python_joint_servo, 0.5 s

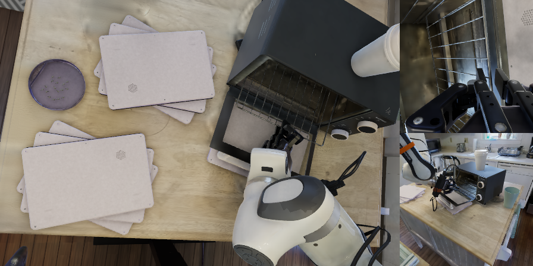R joints -4 12 -9 -145 -146 144 77, 515 -181 90, 66 -52 -54, -43 33 -84, 19. Camera 454 202 735, 7 -26 -96, -3 -97 26
arm.servo_j([-0.078, 0.205, -0.163, -2.536, -2.556, 2.513, 1.345])
arm.gripper.move(0.019)

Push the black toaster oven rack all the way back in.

arm.servo_j([-0.106, 0.340, -0.167, -2.318, -2.546, 2.592, 1.314])
arm.gripper.move(0.000)
